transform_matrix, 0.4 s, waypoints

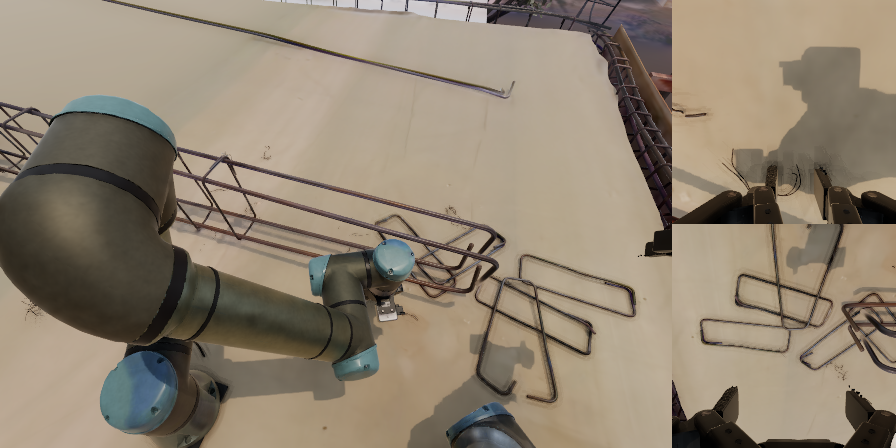R 378 -405 418, 48 2 -88, -3 100 1, 87. L 378 16 12, 19 9 -98, -44 90 0, 33. Camera 1 -1 800, 59 19 -79, 30 -95 0
right matrix: -0.877 -0.029 0.480 0.378 -0.023 1.000 0.020 -0.405 -0.481 0.006 -0.877 0.418; gripper: 0.087
left matrix: -0.880 -0.437 0.186 0.378 -0.428 0.899 0.092 0.016 -0.207 0.001 -0.978 0.012; gripper: 0.033

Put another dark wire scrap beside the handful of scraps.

left matrix: -0.880 -0.437 0.183 0.378 -0.427 0.899 0.094 0.018 -0.206 0.004 -0.979 0.007; gripper: 0.029
